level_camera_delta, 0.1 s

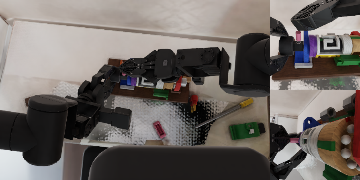R -29 734 211, -85 51 10, -12 1 -99, 0. L -70 788 212, 33 68 65, -8 71 -70, 44. Camera 855, 0 98 21, 100 0 0

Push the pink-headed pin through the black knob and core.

R498502501500500500500 L500500500500500500456
